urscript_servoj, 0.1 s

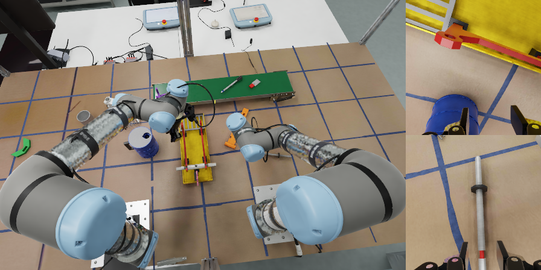R joints 100 -90 140 -128 -118 120, 292 -323 46, -14 -48 -86, -96 28 0, 35. L joints -115 -100 -109 -74 101 41, 381 114 144, -12 23 -97, -92 -40 2, 49. Camera -36 -11 1019, 42 -3 -91, -11 -99 -2
servoj([1.7375, -1.5621, 2.4446, -2.2387, -2.0600, 2.0878]) # right
rq_move(154) # right
servoj([-2.0060, -1.7411, -1.9032, -1.2852, 1.7676, 0.7152]) # left
rq_move(111) # left

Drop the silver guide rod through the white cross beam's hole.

servoj([1.7149, -1.5438, 2.4717, -2.2947, -2.0644, 2.0637]) # right
rq_move(157) # right
rq_move(109) # left
